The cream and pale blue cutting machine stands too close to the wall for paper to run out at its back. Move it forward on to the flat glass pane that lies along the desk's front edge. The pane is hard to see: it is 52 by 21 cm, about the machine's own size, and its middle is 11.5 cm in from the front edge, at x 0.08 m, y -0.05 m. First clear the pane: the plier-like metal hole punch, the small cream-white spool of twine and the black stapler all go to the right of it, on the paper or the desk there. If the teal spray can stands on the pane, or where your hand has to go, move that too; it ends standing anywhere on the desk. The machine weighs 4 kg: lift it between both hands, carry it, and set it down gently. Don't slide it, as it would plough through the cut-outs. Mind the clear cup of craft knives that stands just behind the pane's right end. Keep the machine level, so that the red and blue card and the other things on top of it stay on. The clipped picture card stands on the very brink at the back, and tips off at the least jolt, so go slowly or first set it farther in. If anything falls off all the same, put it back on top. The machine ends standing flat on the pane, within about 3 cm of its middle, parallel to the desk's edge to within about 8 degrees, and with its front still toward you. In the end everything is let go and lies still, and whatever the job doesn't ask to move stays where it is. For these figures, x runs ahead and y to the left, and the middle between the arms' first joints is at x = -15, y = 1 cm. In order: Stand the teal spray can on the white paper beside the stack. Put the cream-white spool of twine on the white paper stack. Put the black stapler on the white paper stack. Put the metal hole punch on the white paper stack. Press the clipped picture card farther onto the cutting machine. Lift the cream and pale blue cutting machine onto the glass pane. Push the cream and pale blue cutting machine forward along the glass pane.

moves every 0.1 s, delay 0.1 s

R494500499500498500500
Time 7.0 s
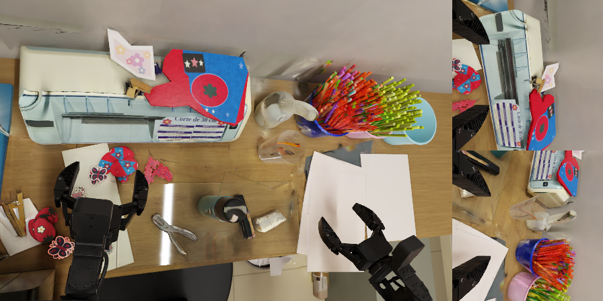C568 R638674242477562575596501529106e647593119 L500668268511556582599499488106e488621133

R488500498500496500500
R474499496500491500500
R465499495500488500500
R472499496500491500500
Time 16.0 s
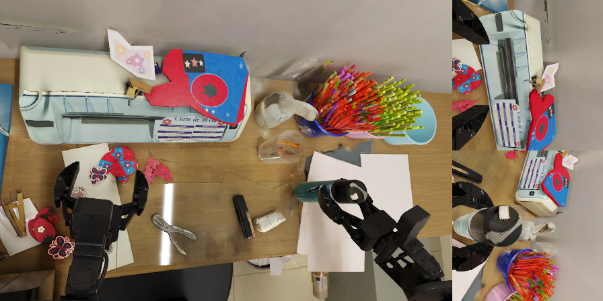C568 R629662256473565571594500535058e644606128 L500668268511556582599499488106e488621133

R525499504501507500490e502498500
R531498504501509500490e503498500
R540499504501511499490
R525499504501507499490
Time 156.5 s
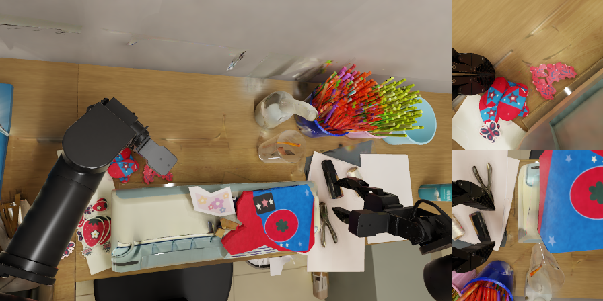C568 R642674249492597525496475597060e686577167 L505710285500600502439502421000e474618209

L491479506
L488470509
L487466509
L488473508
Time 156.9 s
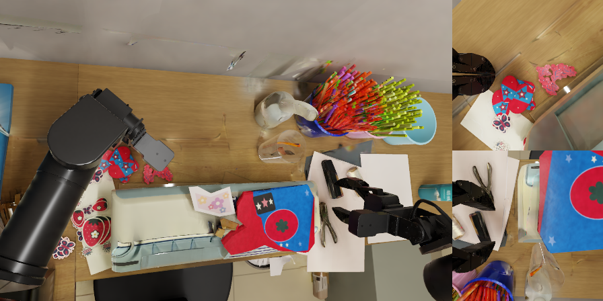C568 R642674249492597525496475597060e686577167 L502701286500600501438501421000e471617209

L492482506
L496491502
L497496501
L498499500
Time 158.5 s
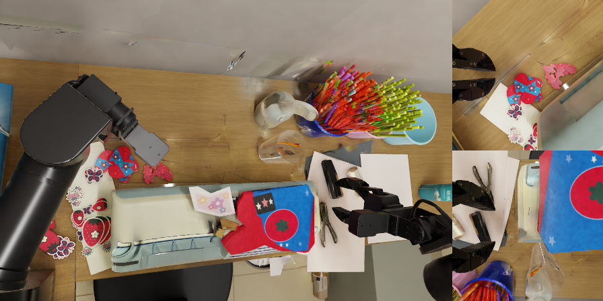C568 R642674249492597525496475597060e686577167 L497690287500600501438501421019e466614208

L494472496501500500528
L497480497500500500526
L497487499500500500514e488491501
L500494500501500499508e491492502
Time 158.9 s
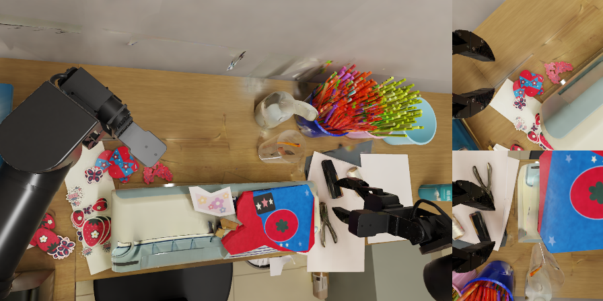C568 R642674249492597525496475597060e686577167 L495680286499600501439501421055e463613207

L499497501
L502501499
L502501499
L502501500
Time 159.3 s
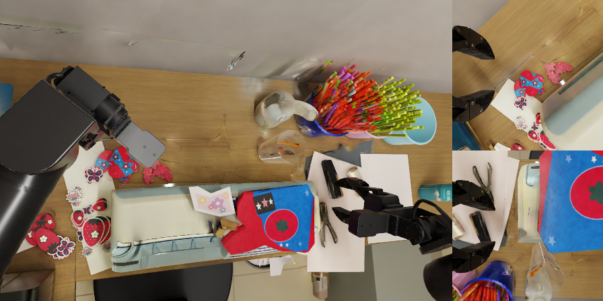C568 R642674249492597525496475597060e686577167 L495679286500600502439502421060e460611207

L502501499
hold
hold
hold
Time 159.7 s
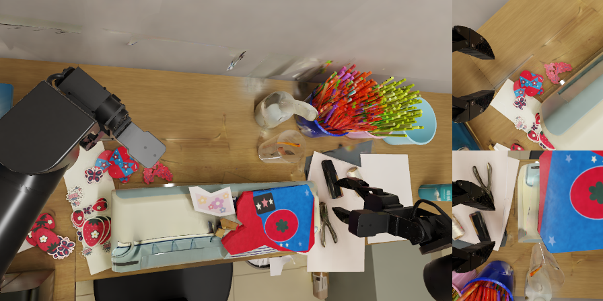C568 R642674249492597525496475597060e686577167 L495679286500600502439502421060e460611207

hold
hold
hold
hold
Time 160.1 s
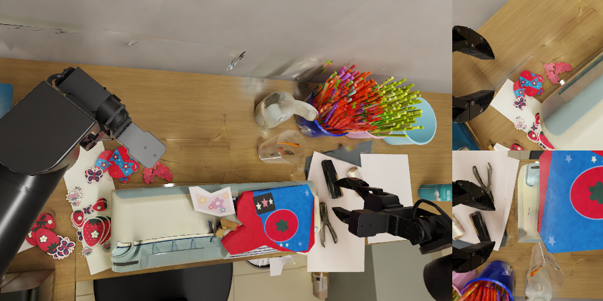C568 R642674249492597525496475597060e686577167 L495679286500600502439502421060e460611206

hold
hold
hold
hold
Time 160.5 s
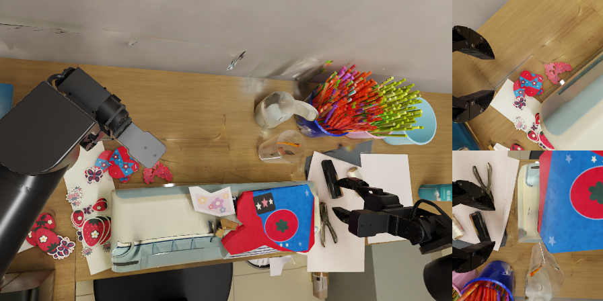C568 R642674249492597525496475597060e686577167 L495679286500600502439502421060e460611206

done
